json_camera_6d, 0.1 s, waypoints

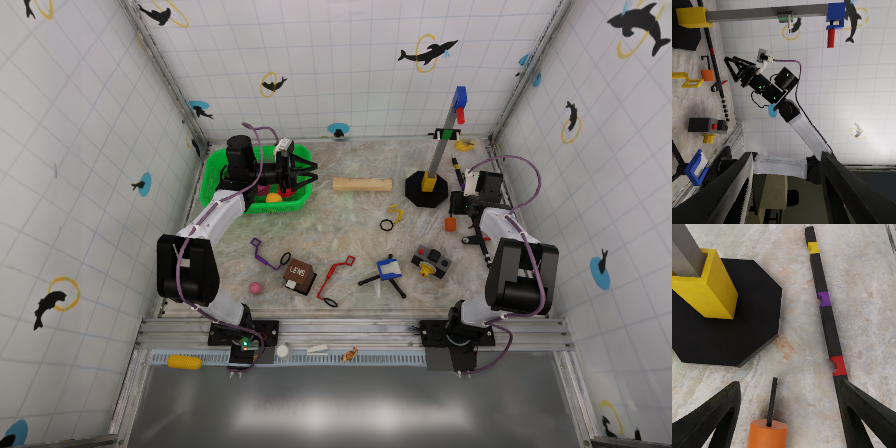R 400 -78 1000, 6 -23 97, 100 0 -6, 60. L -59 -136 819, 100 -5 5, 2 -46 -89, 41. Camera 945, -4 -50 -87
{"right": {"position": [0.400, -0.078, 1.000], "rotation": [-0.012, -0.974, -0.225, 0.998, 0.002, -0.063], "gripper": 0.060}, "left": {"position": [-0.059, -0.136, 0.819], "rotation": [-0.067, -0.886, 0.459, 0.022, -0.461, -0.887], "gripper": 0.041}}

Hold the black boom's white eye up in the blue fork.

{"right": {"position": [0.436, -0.066, 0.998], "rotation": [-0.062, -0.998, -0.003, 0.998, -0.062, -0.033], "gripper": 0.060}, "left": {"position": [-0.065, -0.125, 0.807], "rotation": [-0.049, -0.882, 0.468, 0.015, -0.470, -0.883], "gripper": 0.040}}
